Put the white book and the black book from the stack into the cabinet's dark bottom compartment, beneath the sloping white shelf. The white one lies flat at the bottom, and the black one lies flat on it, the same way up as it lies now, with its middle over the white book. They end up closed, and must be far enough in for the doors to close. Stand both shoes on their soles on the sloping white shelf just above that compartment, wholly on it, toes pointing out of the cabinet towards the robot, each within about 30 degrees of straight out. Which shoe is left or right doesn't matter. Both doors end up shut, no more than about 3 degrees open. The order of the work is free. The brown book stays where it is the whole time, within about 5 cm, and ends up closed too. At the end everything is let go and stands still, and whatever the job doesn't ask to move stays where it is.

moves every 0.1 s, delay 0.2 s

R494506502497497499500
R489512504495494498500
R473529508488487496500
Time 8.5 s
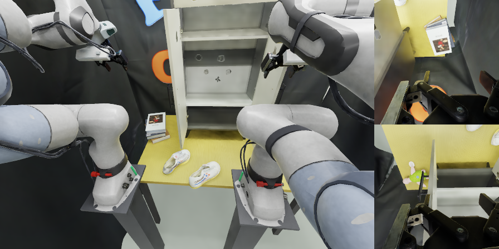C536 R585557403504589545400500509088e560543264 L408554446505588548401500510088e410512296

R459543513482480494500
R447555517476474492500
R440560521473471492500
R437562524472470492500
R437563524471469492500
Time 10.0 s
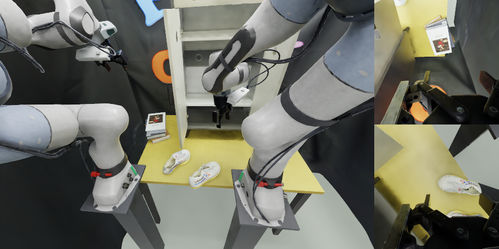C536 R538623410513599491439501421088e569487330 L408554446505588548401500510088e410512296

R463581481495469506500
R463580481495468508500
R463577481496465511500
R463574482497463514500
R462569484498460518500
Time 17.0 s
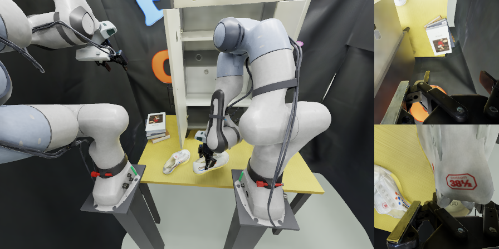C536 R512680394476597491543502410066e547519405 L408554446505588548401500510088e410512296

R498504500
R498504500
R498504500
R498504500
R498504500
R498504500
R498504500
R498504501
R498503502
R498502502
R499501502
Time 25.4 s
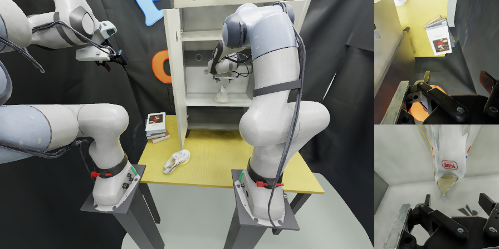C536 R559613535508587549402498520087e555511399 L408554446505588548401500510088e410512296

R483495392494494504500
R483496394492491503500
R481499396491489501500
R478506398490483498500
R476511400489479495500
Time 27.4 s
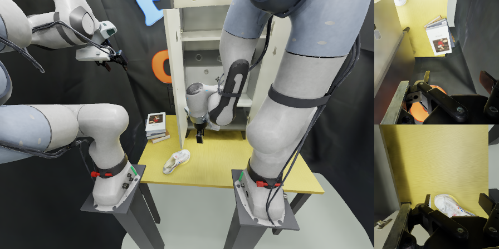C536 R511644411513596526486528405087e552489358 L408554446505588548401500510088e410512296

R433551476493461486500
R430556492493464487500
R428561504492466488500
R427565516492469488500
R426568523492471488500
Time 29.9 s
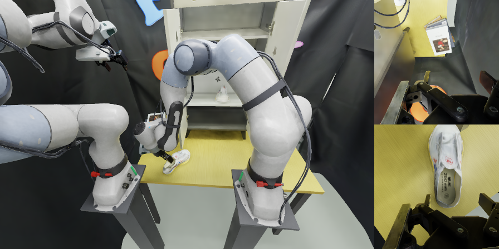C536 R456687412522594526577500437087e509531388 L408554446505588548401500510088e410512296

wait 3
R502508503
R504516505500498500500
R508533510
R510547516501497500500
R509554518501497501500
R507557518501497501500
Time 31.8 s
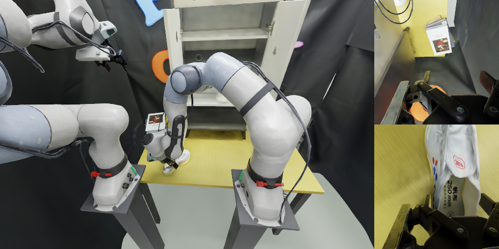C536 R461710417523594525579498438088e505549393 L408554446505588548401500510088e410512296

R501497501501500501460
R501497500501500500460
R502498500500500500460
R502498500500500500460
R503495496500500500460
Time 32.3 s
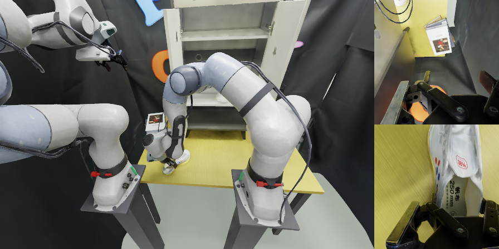C536 R460710418521594527579500439069e504549393 L408554446505588548401500510088e410512296

R503491493
R505488485500506500490
R506486478500512500490
R508486471499521499490
R509487466499529499490
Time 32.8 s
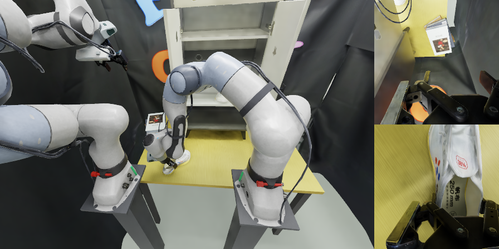C536 R460709417521594527577501437069e504548392 L408554446505588548401500510088e410512296

R510489466498534498490
R511490468498536497490
R511492472498537496490
R511492475498538496490
R511494478497535497490
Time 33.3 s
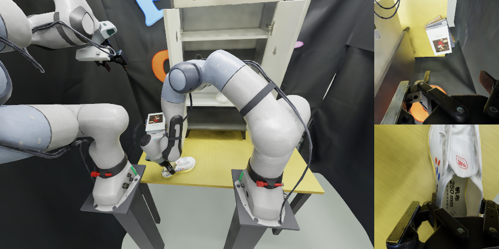C536 R462708407527595518549503413068e503546391 L408554446505588548401500510088e410512296

R510496480497532498490
R511499484496522498490
R512502486496515497490
R511503487495509497490
R508504487495506498490
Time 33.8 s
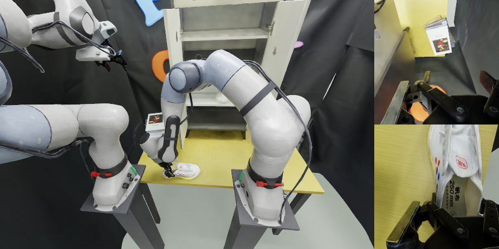C536 R465708403532594509515505401068e503546391 L408554446505588548401500510088e410512296

R506503488495504498490
R504502488495504498490
R504502488495504498490
R504502488495504498490
R504502488495503498520
R503502489495502498520
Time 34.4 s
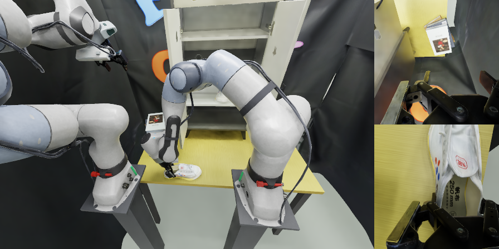C536 R467709403533594508511505401068e504546391 L408554446505588548401500510088e410512296

R502501492496501499520
R500500497497500500514
R499500500498499503500
R499501502499498507500
R498502501498499516500
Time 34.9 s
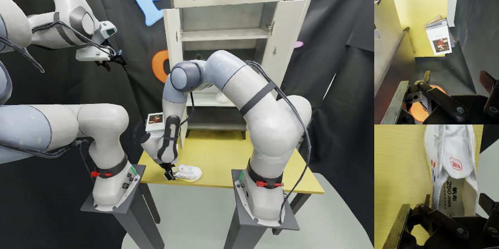C536 R468709400534594503507501400088e505547393 L408554446505588548401500510088e410512296

R498501501498498524500
R501499503499498529500
R505495503500499531500
R505492501500500531500
R503490498499500530500
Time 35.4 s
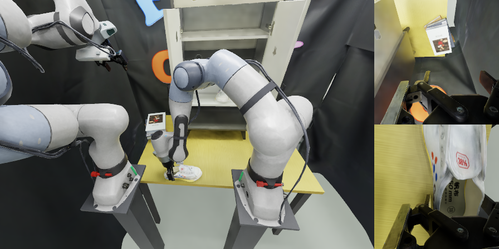C536 R465712400510599499508498400088e506547395 L408554446505588548401500510088e410512296

R499491495500498523500
R494495491501497517500
R492499491501498510500e480516476
R494500494501498505500e493507492
R497497499501498503500
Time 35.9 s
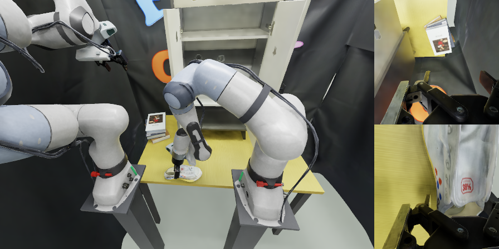C536 R467710401478597498507499400088e497552384 L408554446505588548401500510088e410512296

R498493502500498503500
R499492502
R498492500500498502500
R499493498
R499494497
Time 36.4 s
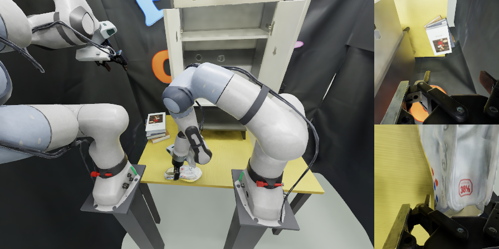C536 R466711400475597498507500400088e496554383 L408554446505588548401500510088e410512296

R500495498
R500496499
R500497499
hold
hold
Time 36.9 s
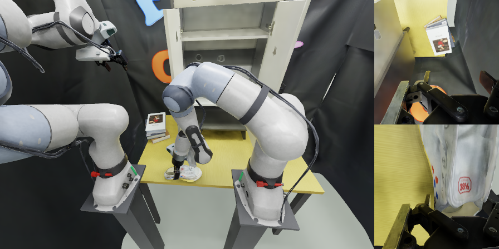C536 R466710400474597498508500400088e496554383 L408554446505588548401500510088e410512296

hold
hold
hold
R501501501
R501501502
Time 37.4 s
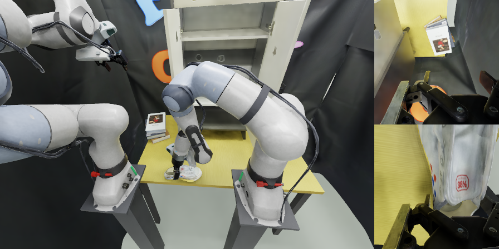C536 R466709399474597497509500400088e496553383 L408554446505588548401500510088e410512296

R501501502
R502502505500500499460
R503502507500500499460
R502502509500500500460
R502502509500500500460e513498518
R501502508500500500460e514498520
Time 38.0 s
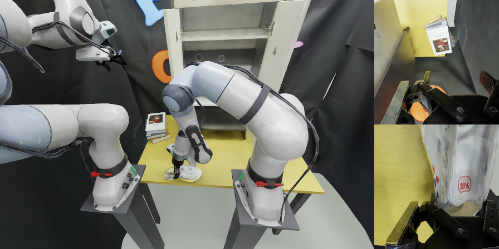C536 R466709400475597498509500400071e496553383 L408554446505588548401500510088e410512296

R501503508500500500460
R501502508500501500460
R501502508
R501495508
R501487508e515483515
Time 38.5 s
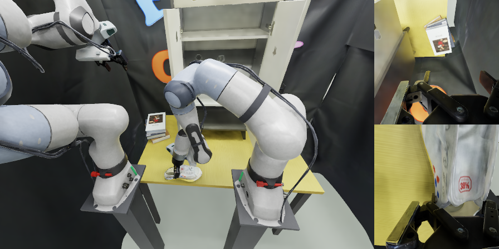C536 R467709400475597497509500400069e498551386 L408554446505588548401500510088e410512296

R504468508501502500490e521464513
R505449504500504501490
R512429501500509500490
R519417500501514499490
R519425497501514499490
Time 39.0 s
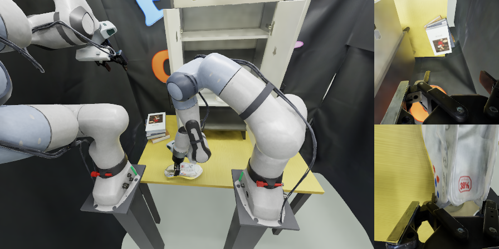C536 R468704403475597499508501400069e502545388 L408554446505588548401500510088e410512296

R519438495500513499490
R513460495500509499490
R506478497500507500490
R500490500500505500490
R496496502500504501490
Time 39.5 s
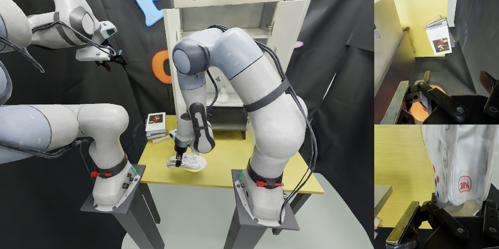C536 R474682403477597503497502400069e510524384 L408554446505588548401500510088e410512296

R494497503500504501490
R493497504500504501490
R493497504501503501490
R493497503
R494497503e501498499
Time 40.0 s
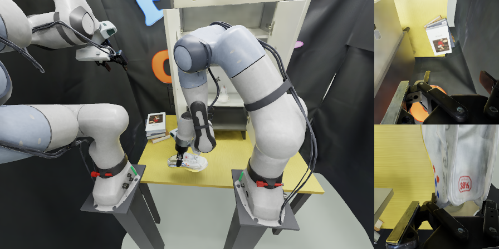C536 R475682402477597503494501400069e511522383 L408554446505588548401500510088e410512296

R495498502e502499501
R497499501
hold
hold
hold
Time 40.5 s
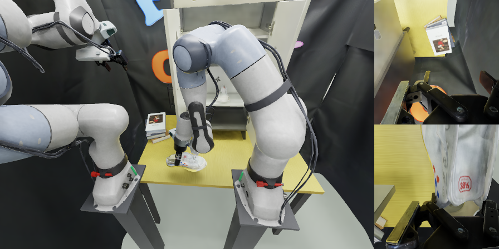C536 R473681403477597504491502400069e511522382 L408554446505588548401500510088e410512296

R502500500
R503500500
R503500500
R503500499
R502500498
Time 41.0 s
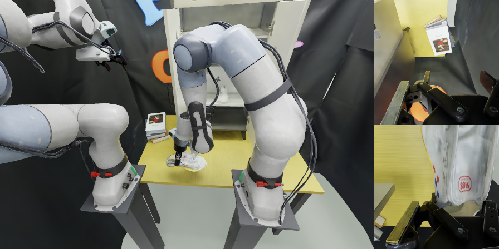C536 R473681403476597504493503400069e511522383 L408554446505588548401500510088e410512296

R501500498
R501499498
hold
hold
hold
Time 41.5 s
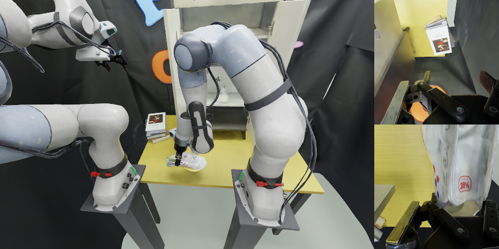C536 R473681403477597504493502400069e512521383 L408554446505588548401500510088e410512296

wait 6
R508497500500501499490
R516492499500503498490
R537480499499507495490
R557469499499510493490
R572458498499513491490
R581451497499515491490
R581447497500517491490
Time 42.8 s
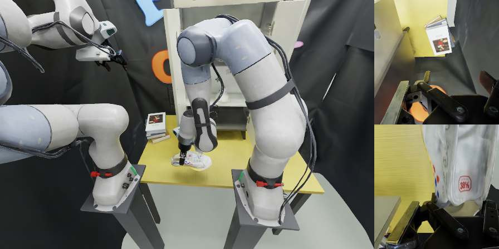C536 R481678402481598504489502401069e515517382 L408554446505588548401500510088e410512296

R579445498500518492490
R568444507501522495490
R557443516502525497490
R543441533504532500490
R532440547506538502490
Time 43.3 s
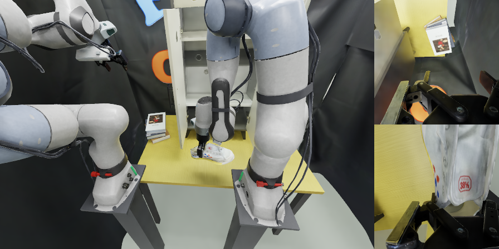C536 R511663402497600506469504405069e535498373 L408554446505588548401500510088e410512296

R517438560508543505490
R507438570509547507490
R501438578510550507490
R500438586511552507490
R499442592511551506490
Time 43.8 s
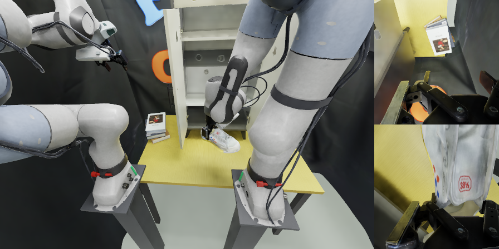C536 R525641418500599511425507434069e561487356 L408554446505588548401500510088e410512296

R499446595510549505490
R498457598508543504490
R497466600507538503490
R496482605505530502490
R496496610503525501490
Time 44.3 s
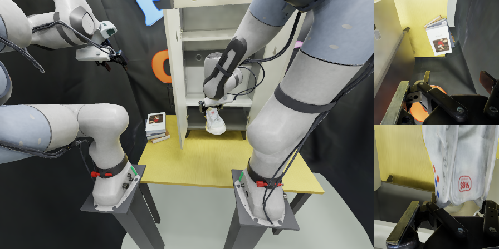C536 R526621444501598521401504489069e566486352 L408554446505588548401500510088e410512296

R496509616501519500490
R496517620500516499490
R499520622499511498490
R502520622499508498490e464552591
R506518621498505498490e474558589
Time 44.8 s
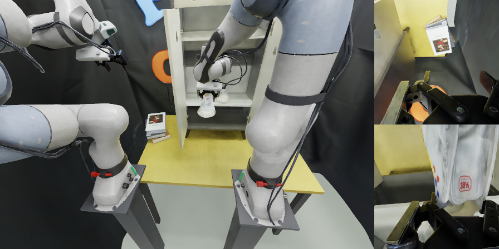C536 R525617474502598520402499518069e555491368 L408554446505588548401500510088e410512296

R509515620497504499490
R514513618496502499490
R515513616495500499490
R513520602496499499490
R510527590496499500490
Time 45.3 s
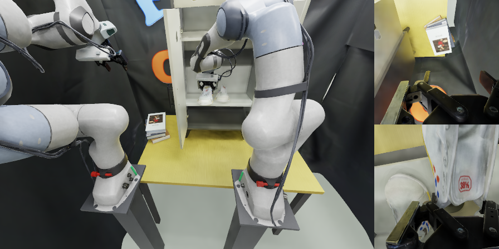C536 R528619509504599514403500524069e547507393 L408554446505588548401500510088e410512296

R506533570
R503539552498500499490
R502537537
R501532528499500499490
R502522523
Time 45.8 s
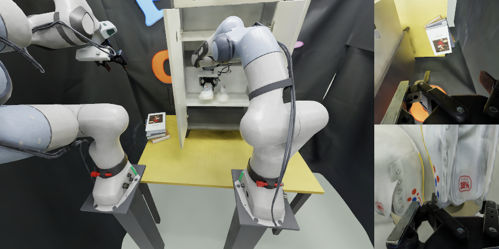C536 R531626530503600507403502523069e547527411 L408554446505588548401500510088e410512296

R503514520
R505510518
R505510516
R505511515
R505512514
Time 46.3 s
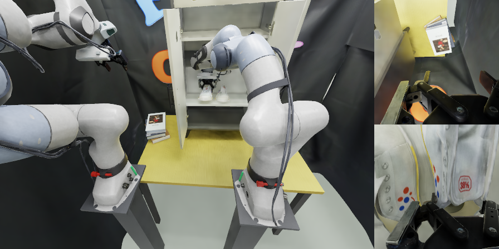C536 R530630533503600505403502523069e547535414 L408554446505588548401500510088e410512296

R505512514
R503508513
R500502511
R498496509
R498495505
